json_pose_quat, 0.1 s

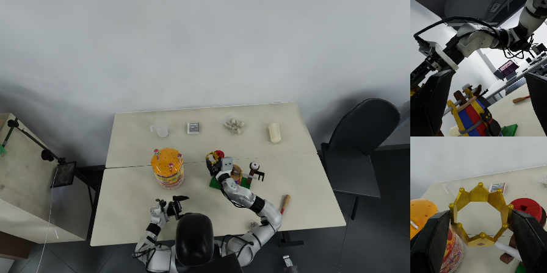R 384 -76 261, 92 34 -18, 27 -90 -33, 52. L 204 36 186, -10 -86 51, -74 -27 -61, 66. Camera -106 -13 1159, 57 -3 -82, -5 -100 0
{"right": {"position": [0.384, -0.076, 0.261], "rotation": [0.218, -0.769, -0.008, -0.601], "gripper": 0.052}, "left": {"position": [0.204, 0.036, 0.186], "rotation": [0.379, 0.161, -0.470, 0.781], "gripper": 0.066}}

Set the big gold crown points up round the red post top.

{"right": {"position": [0.404, -0.090, 0.254], "rotation": [0.128, -0.805, 0.004, -0.579], "gripper": 0.011}}
